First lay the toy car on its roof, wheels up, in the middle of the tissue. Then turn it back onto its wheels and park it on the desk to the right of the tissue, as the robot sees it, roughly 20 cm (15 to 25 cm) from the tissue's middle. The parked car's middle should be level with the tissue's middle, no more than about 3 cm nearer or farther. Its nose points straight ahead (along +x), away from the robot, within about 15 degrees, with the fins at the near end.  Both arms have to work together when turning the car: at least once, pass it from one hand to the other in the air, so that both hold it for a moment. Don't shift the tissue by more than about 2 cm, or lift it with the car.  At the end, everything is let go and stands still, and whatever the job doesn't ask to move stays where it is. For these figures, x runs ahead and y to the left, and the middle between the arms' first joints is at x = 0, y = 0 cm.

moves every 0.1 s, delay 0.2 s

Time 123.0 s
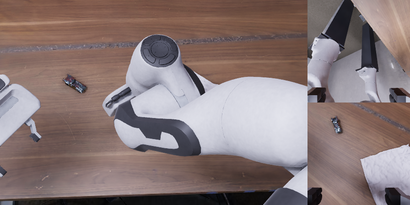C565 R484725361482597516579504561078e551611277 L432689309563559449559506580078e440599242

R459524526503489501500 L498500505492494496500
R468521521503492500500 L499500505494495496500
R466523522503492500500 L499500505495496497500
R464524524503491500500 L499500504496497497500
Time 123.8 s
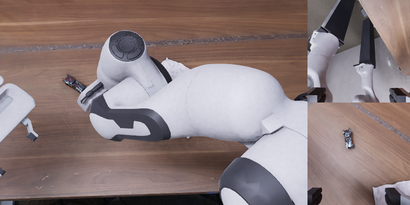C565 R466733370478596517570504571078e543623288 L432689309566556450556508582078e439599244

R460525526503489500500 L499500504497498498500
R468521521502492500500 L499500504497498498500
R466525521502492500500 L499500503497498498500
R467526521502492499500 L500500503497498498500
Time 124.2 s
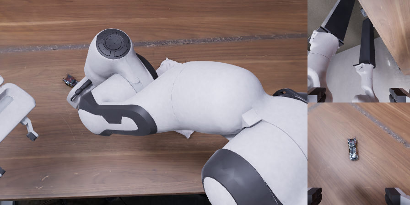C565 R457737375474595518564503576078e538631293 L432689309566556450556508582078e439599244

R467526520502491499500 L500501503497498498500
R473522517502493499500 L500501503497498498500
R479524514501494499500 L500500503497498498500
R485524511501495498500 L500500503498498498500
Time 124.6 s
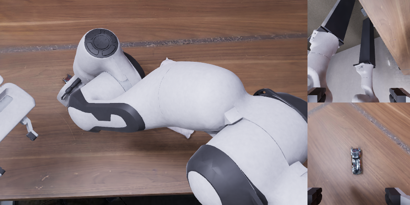C565 R449742379472594519560502580078e534639296 L432689309566555449556509582078e439599245

R488524509501495498500 L500500503498498498500
R490522507500496498500 L500500503498498498500
R491520506500496498500 L500500503498499498500
R492517505500497498500 L499500502498499498500
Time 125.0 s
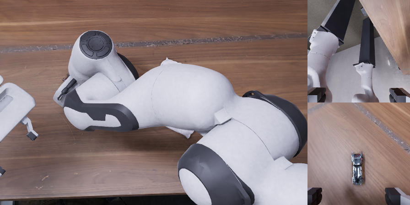C565 R446746381471594519558501581078e532644299 L432689309567555449556509583078e439599245

R493516504500497498500 L499500502498499498500
R494516503500497498500 L499500502498499498500
R495517503501497498500 L500501502498499498500
R496516503501497498500 L500501502498499498500
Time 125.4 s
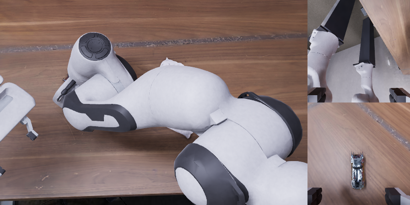C565 R445750381471594519558502582078e531648300 L432689309567554449556509583078e439599245

R496513503501497498500 L500501503
R496511503501497498500 L500501503
R496509503501498498500 L500500502
R496508503501498498500
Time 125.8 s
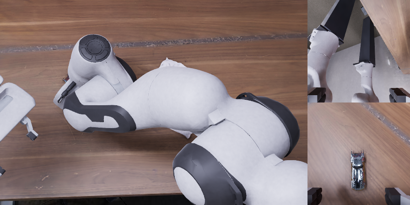C565 R445751381472594518557502582078e531649300 L432690309567554449556509583078e438599246

R496508502501498498500
R497508502501498498500
R497508502501498498500
R497508503
R497508503
R497508503
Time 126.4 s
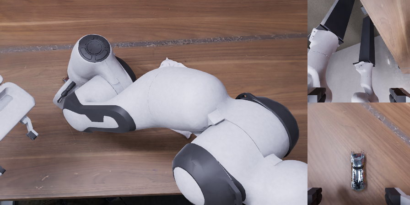C565 R444751381471594518557502582078e530649300 L432689310568553449555509583078e438600246

R497509502
R497509502501498498500
R498508502
R498507503
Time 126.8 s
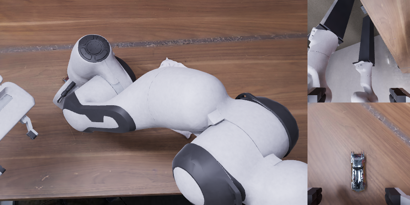C565 R444752381472594518557501582078e530649300 L432690310568552449555509583078e438600247

R499505503
R499505503
R499505502
R499505502
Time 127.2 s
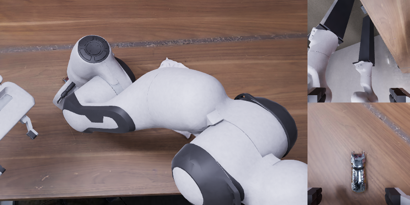C565 R444752382471594518557501582078e530650300 L432690310568552449555509583078e438600247

R499505502
R499505502
R499505502
R499505502
R499504501
R499502501
hold
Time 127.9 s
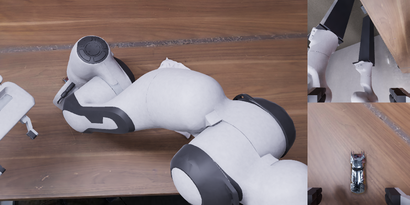C565 R444753382472594519556500583078e530651300 L432690310568552449555509583078e438600247

hold
hold
hold
R499505502
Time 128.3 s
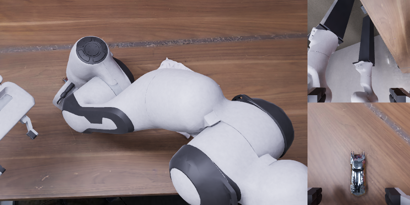C565 R443753382472594519556500583078e529651300 L432690310568552449555509583078e438600247

R497511504500499501500
R495516507501498502500
R493520508501498502500
R492520509502499503500
